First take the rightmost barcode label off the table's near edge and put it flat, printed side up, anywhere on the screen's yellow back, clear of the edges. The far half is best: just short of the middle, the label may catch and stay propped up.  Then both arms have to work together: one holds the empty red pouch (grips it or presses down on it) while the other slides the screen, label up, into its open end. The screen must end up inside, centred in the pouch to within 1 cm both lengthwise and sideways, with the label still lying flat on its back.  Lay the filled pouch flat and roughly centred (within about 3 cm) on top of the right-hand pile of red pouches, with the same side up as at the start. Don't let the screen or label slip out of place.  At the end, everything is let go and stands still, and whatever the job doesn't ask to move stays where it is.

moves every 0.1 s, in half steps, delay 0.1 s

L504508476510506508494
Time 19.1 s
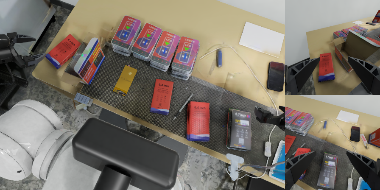C577 R615667276498582557600502500089e593589168 L394668340563558552562503422090e386636233

L510516451520514519494
L514526425528518527488e522482409
L515528414534522531491e527470395
L519540399531524534486
L523540401534522535490
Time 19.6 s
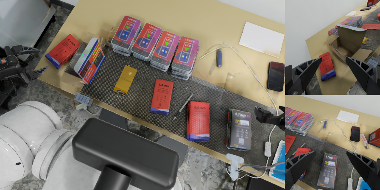C577 R615667276498582557600502500089e593589168 L398672326560557556544535417075e392634218

L532542408536522534485e576488408
L539548412536522534489e588494420
L555558415533524533485
L564560424534524531490
L572560436538522529486
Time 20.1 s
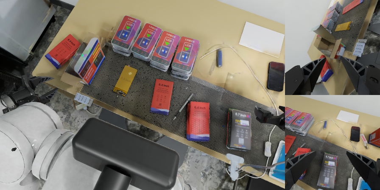C577 R615667276498582557600502500089e593589168 L407684304555557561506570429053e412633198

L575562443537520527490
L584568428536528534488e503412439
L601574414538536535493e525430449
L607568411537536532492e518438459
L607562413535536528495e504440465
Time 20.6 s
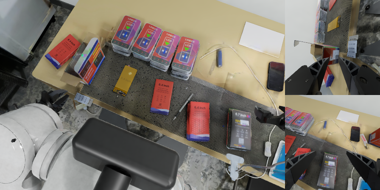C577 R615667276498582557600502500089e593589168 L416695298548554569485583446035e421627190

L589542430524532520500e498454477
L562522447512522508500e496472486
L520508477502506499500
hold
hold
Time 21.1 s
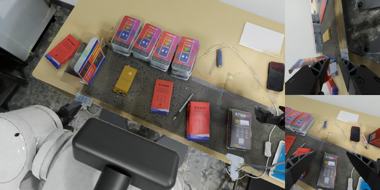C577 R615667276498582557600502500089e593589168 L428702288553550569470587461032e421621186

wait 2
L501514493510496493500
L501524488520490486500
L503542479528484478495
L506546480535482475495e489554534
L510552482535484475495e487570548
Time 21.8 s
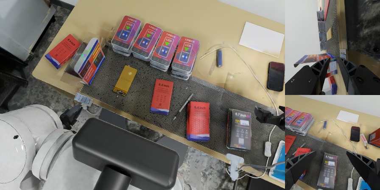C577 R615667276498582557600502500089e593589168 L428706285551530580482595475029e421625189

L511550491533488476500
L514548507527492481500
L516548521524496485500
L510526522514500491500
L506510517
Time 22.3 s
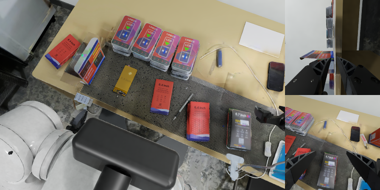C577 R615667276498582557600502500089e593589168 L430717283547501588500600499026e419642203

L500500504
hold
hold
L504502509500500500495
L508502516500500500495
L513500523502500499494
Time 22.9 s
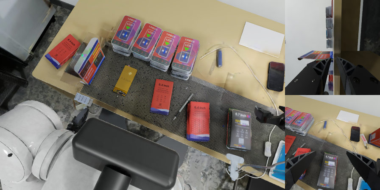C577 R615667276498582557600502500089e593589168 L431718285547501588500600499023e419644205

L513498523
L512500521
L511498519
L506498513500498500482
L503498505500498500482e492498502
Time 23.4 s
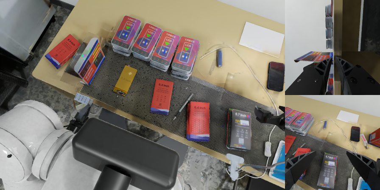C577 R615667276498582557600502500089e593589168 L433718290547500588500600500013e420645207

L501500502500498500493e490498502
hold
hold
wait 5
R470510507499508507493 L510468498498502501500
R441522512497518512493 L520438495495502503500
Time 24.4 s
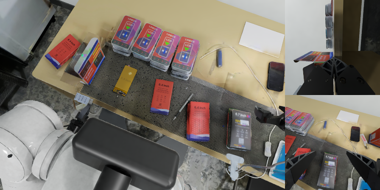C577 R615668276499582557600502499088e593590169 L433718290547501588499600499000e420643205

R417530516494520516488 L555420499481508511500
R413530516493520519491 L577422500467510520500
R405530519494522520486 L589430521464506521500
R404532520494526520490 L594448542462502522500e535436455
R399534520495526522486 L593466572465498520500e522484485
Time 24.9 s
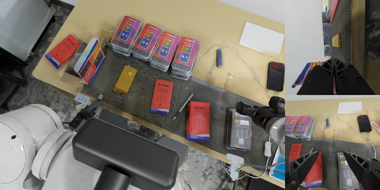C577 R596674280499584554596517476069e596591173 L450703294550530582484595475000e427627188

R399534520495524522490 L590480582468498517500
R400536517492524521486 L587490599474496514500
R400536517492526521490 L585492608475494514500e523596564
R397536516493526523485 L579498605481494511500e507604583
R397536515493526523490 L579500596486498509500
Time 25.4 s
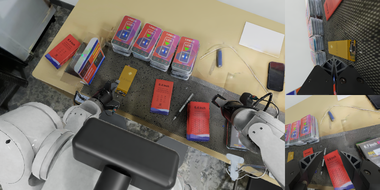C577 R573683286497586551581532451047e601595186 L470703314538562569471579446000e434636194

R399536516493526523486 L556518578492498506500
R397536516493524523490 L540526563e498556572
R399536516492524521485 L517522532e475530542
R401536515492526521490 L507508510
R402536517492526521486
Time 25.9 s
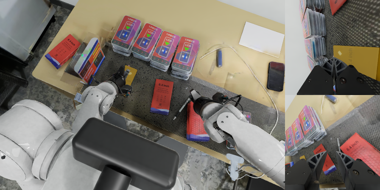C577 R549691290492588548558543431024e604603206 L480708328535567566469575441000e435650209

R403534518492526521491
R414530518493522519490
R424526517497518517494 Le484504508
R432522516498518514490 Le482504508
R433522513495518513494
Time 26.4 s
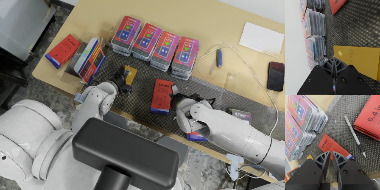C577 R528699295488588545534547418003e600615224 L480708328535566566469575441000e434651209

R458514509497510508500
R485504505
hold
hold
hold
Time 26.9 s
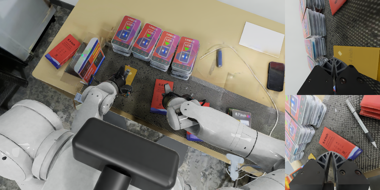C577 R521701296486589544527547416000e597621229 L480708328535566566468575442000e433651210

hold
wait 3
R502504510 L501512502
R504506518497500499500 L501524502
R504508527496498500500 L501528502
R503510531496498500500 L499526503
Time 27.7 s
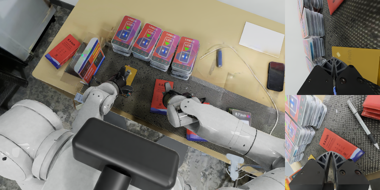C577 R522702298487589543526545415000e596621231 L481711328535567566469575441000e433651210

R509512538495500498500 L497514503498500501520
R509512538494500496500 L496504502498500501520
R509510542494500496500 L496500500500500500517
R506512541495500498500 L495498498
R507512543495500498500 L491500489
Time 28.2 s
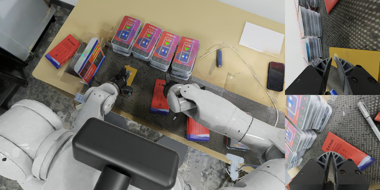C577 R523705307488592539527540413000e593622237 L481714328535567565468574441021e432651211

R508514541493500499500 L485500478
R508514541495500498500e479518521 L480502467
R509514540494500496500e478520519 L478502462
R506516537493500499500 L477508460492508506488
R506516541495500498500 L478512462484514509488e466492498
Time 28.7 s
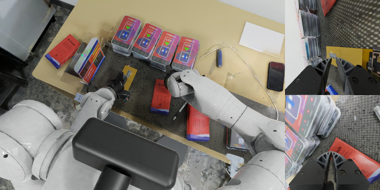C577 R525709317490594533528535411000e588625243 L478714322536568564468574441020e430648207

R506522532495502498500 L479506474485514511483
R504522529495500498500 L483506477487512510490
R503526516 L491508489494506505500
R502526508e484522499 L496512500
R500526500e490524492 L498514501
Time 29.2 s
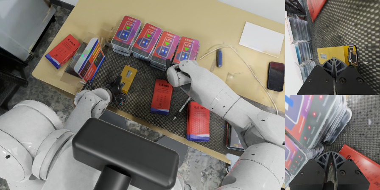C577 R526714324491595530528531409000e583627249 L474716316536576553457565437000e425648207

R498522496 L498514501
R499512498 L496508502
R500504500 L496506500
L495504498
L495504498
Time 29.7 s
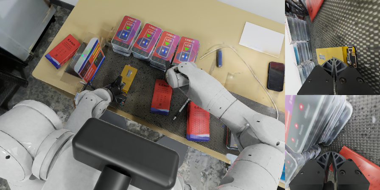C577 R526718324491595529528531409000e582630247 L475718317537576554458565437000e425648207

L495504498
L495504498
L497504497
L497504497
L497504499
L497504499
L497504497
L498504496
L498504496
L498504496
L498504496
R496500486 L493504485
R495500474 L486504474
R491502458 L478504457
R493502451 L475504450
R489502443 L474504444
R488500441 L473506442
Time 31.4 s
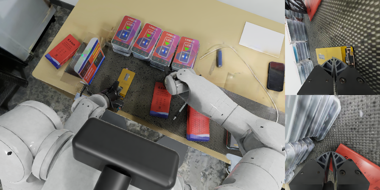C577 R525718316491595530528531409000e584630244 L471718310537575554458566438000e422642202

R488500440 L471506441
R488500441 L470506439
R488502440 L470506439
R488502441 L472506440e472450473
R489502443 L472506445e474452477
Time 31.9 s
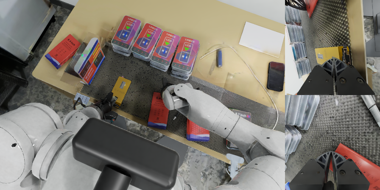C577 R522718303491595530528531409000e588630237 L465718297537575555458566438000e418631194

R492500449 L477506445
R492500455 L480506452
R493500461 L481506458
R497490479 L487494473
R499478494 L493482485
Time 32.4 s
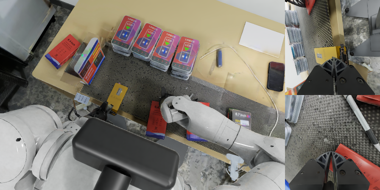C577 R520718292491595530529531409000e591630231 L460718287537576554458565437000e414622189

R499464483520500506514 L495472489518492492514
R495456465540500515507 L497464488540484482507
R499476412545500517506e534486354 L488484455543480478510
R506490389548500518500e525476343 L488490446546478476500
R510506368543500517508 L487502442547478478513
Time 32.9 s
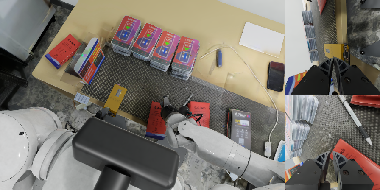C577 R519709285482580558525561424007e596627213 L457711283537553576473585455010e417616186

R513510371542500516507 L488506446548478476510e530554513
R515518370542500514509 L493516466546480476510e529584530
R518522371542498514506 L500528480544482480506
R515526379544498515508 L507532501536484483500
R515530385549500515505 L508536512528488485500
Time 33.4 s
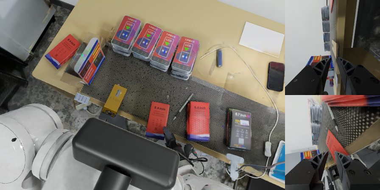C577 R521708256471543586513590459020e594625190 L454714271528511595495599490025e425629190

R509536419546498514500 L508520516517494490500
R508542450541498512500 L507506515507498497500
R506538484533500509500 L503496507
R501536497528500507500 L502496504
R502522504515502504500 L502494504
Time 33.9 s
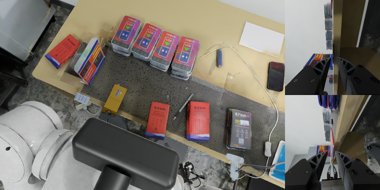C577 R523715242467504594501600496023e582641186 L454719273525501597500600499025e429641198

R501512502e481512491 L502494504
Re495498489 L502496504
R504502500 L501498502
R503502501
hold
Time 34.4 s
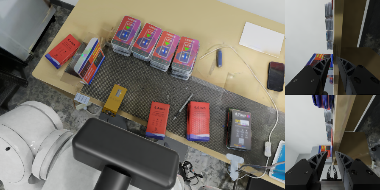C577 R523717242468500595500600500023e576645186 L455718273525500597500600500025e429641198

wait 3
R498500510 L502500508
R495500518 L504500514
R491498528 L505498520
R486498533 L506500522
R486496533e491504495 L506500522500500500496
R487494530e491504491 L505500520
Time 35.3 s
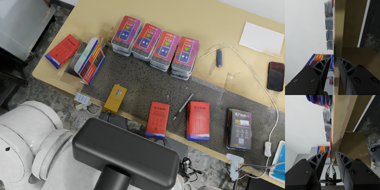C577 R522718247467501594501600499023e577645187 L456718277524500597500600500025e430641199

R492496526 L504500518
R490496522 L503500516
R493496514503500501476 L502500510500502500478
R494496507503500501476 L499500503500502500478
R495496503501500502489 L500500500500500500490
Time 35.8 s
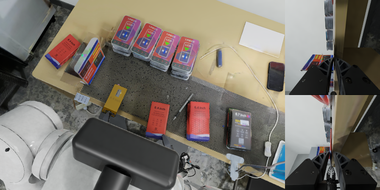C577 R520718252468501595500600499009e576646186 L456718280524500597500600500006e430642199

R498498501500500500495
R498498501500500500495 Le492500502
R498498501500500500495 Le490500502
hold
hold
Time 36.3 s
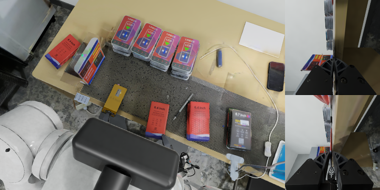C577 R520718252468500595500600500006e576645186 L456718281524500597500600500002e428641199

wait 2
R507478501500498500495 L497468503
R512458501500494500495 L494436507
R521440502502492499495 L494404505500510500499
R522430501500490500495 L495388504498518501499
R526422504500486500495 L499380512499534503499
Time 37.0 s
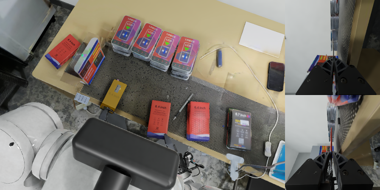C577 R522709252464500593501600500006e583638186 L456704283528499596501600500002e422632193

R528416504501484502495 L506382513498548501499
R532418512501476502495 L506390517501556502499e369420527
R532424516500466500495 L508400516501558502499e372430548
R534438522501462497495 L511410519501560502499
R532450522501462497495 L512416521501558502499
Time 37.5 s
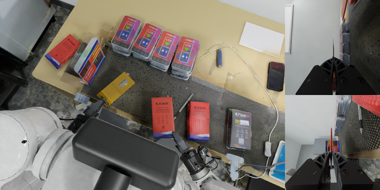C577 R529690254443500582499600499006e596619187 L458676288566500575501600500002e397613196

R530460526502462499495 L511424524501558502499
R528466527502462499495 L512430525501558502499
R526468528503462497495 L513442529503558503499e445502582
R528464527504462498495 L514450531503558503499e454518592
R525456526502462499495 L512460541505554502499
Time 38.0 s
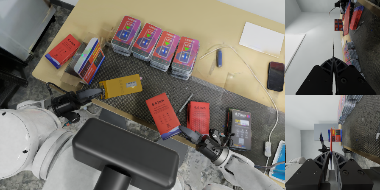C577 R534680259417500556499600499006e600610189 L462659293595500532501600498002e377607218

R522452525502462499495 L515470542504556500499
R515438519504464498495 L517478541504558500499
R511432515504464498495 L517482541503558501499e479460712
R506430508503470501495 L519488531503554503499e503426721
R503434507503476501495 L521496517503552505499
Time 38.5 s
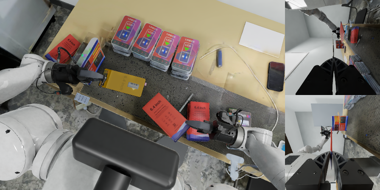C577 R538666262403501526500600499006e602608193 L465652302599498484502600499002e371605256

R501444502503480501495 L522502501502542504499
R502450504502482499495 L522514485500540509499e592418660
R501472502500490500495 L517520479498528510499e551476573
R500488504 L506512489497508503499
L498506496
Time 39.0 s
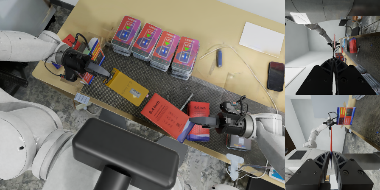C577 R538655263401501512501600500006e603607195 L470652302590500457500600501002e383587295

hold
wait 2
L505508497
L514514496
L516514491
L515510489
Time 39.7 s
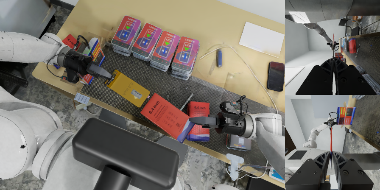C577 R538655263401500511500600500006e603607195 L471654302591500458500600500002e385587296

L511504491
L508500494
L505500496
hold
hold
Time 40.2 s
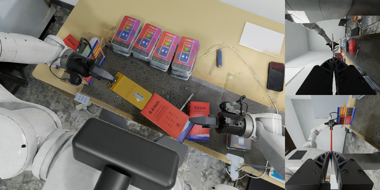C577 R538655263401500511500600500006e603607195 L473655300591501458499600500002e385588297

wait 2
L504498498
L505498497
L505498497
L504498498
L504498498
L504498498
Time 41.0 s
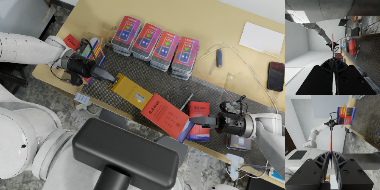C577 R538655263401500511500600500006e603607195 L474655299590500457499600500002e386588297

L504500498
L504500498
L505502497
L505502496
L503502497
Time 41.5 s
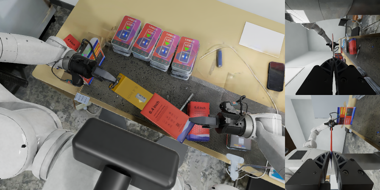C577 R538655263401500511500600500006e603607195 L475655299591500458500600500002e386588297

Le508496507
hold
hold
hold
hold
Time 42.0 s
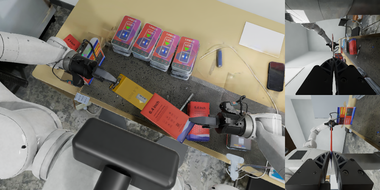C577 R538655263401500511500600500006e603607195 L475655299591500457500600500002e387587298

L507502497
L512504492
L520504486
L524504485
L525504482500504500499
L525504482e523496520
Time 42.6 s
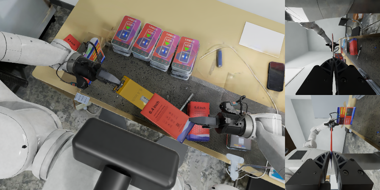C577 R538655263401500511500600500006e603607195 L480656296590500457500600500002e388587300

L527502481
L526502479
L527502481
L528502480500504500499e526496523
L535502475e535494528
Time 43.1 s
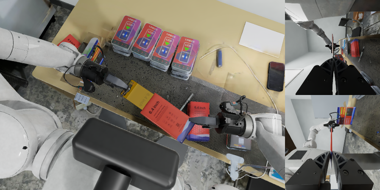C577 R538655263401500511500600500006e603607195 L486656292590500456500600501002e392587303

L539504471
L541504466
L545502464
L542500463e541496527
L541500464e547494529
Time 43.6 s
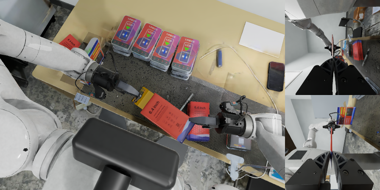C577 R538655263401500511500600500006e603607195 L497655286590500456500600501002e398587308

L530502471
L521502479
L510502489498502501514
L504502494498502501511e526490514
L492500506500500500508e522482510
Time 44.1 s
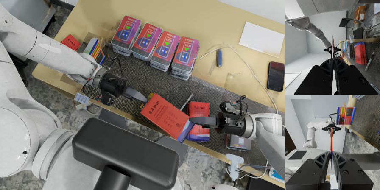C577 R538655263401500511500600500006e603607195 L503655280589500455500600500008e404586312

L480500514
L480500518
L483500516
L491500509501500502488
L495502504501500502488e508492503
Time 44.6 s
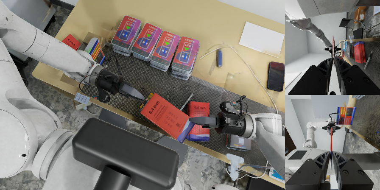C577 R538655263401500511500600500006e603607195 L499655283589500454500600500008e406584313

Le509496505
hold
hold
hold
L504500498
L507500497
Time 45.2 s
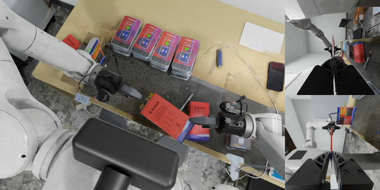C577 R538655263401500511500600500006e603607195 L499655283589501454500600500000e407583313

L511500491
L516500488
L516498486e525500511
L514498487e527498512
L509500487
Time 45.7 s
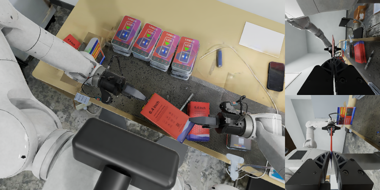C577 R538655263401500511500600500006e603607195 L502655281589501455500600501000e409583314

L508500490
L506502493
L505500496
L503500497e516498506
Le516496506
